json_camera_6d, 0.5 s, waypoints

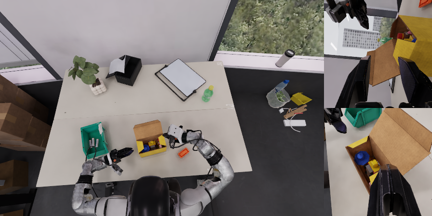R 13 136 818, -81 1 58, 30 -85 43, 0. L -159 214 831, 91 -38 17, 5 51 86, 35. Camera 1002, 0 -43 -90
{"right": {"position": [0.013, 0.136, 0.818], "rotation": [-0.504, -0.520, -0.690, 0.296, -0.854, 0.427], "gripper": 0.000}, "left": {"position": [-0.159, 0.214, 0.831], "rotation": [0.419, 0.772, -0.478, 0.049, 0.507, 0.861], "gripper": 0.035}}

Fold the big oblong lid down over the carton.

{"right": {"position": [0.013, 0.136, 0.818], "rotation": [-0.504, -0.519, -0.690, 0.296, -0.855, 0.427], "gripper": 0.000}, "left": {"position": [-0.155, 0.219, 0.824], "rotation": [0.262, 0.850, -0.458, 0.010, 0.472, 0.882], "gripper": 0.036}}
